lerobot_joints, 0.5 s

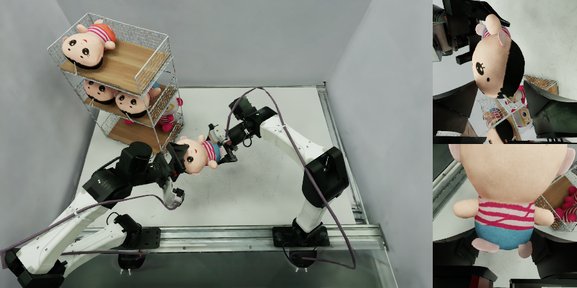R joints 32 101 85 -51 -60 -80, 257 12 201, -30 83 -48, 86 45 24, 78. L joints -41 46 51 -41 17 99, 200 116 268, 40 -73 -55, -31 46 -83, 86. Camera -156 7 968, 51 -1 -86, -1 -100 0
{"right_j1.pos": 32.4, "right_j2.pos": 101.3, "right_j3.pos": 84.6, "right_j4.pos": -51.2, "right_j5.pos": -59.7, "right_j6.pos": -80.0, "right_grip.pos": 91, "left_j1.pos": -40.6, "left_j2.pos": 45.8, "left_j3.pos": 51.2, "left_j4.pos": -41.1, "left_j5.pos": 17.3, "left_j6.pos": 99.4, "left_grip.pos": 99}

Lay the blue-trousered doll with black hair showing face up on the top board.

{"right_j1.pos": 32.6, "right_j2.pos": 100.5, "right_j3.pos": 84.3, "right_j4.pos": -50.3, "right_j5.pos": -61.1, "right_j6.pos": -79.6, "right_grip.pos": 44, "left_j1.pos": -41.9, "left_j2.pos": 48.0, "left_j3.pos": 49.2, "left_j4.pos": -35.5, "left_j5.pos": 16.2, "left_j6.pos": 98.6, "left_grip.pos": 100}
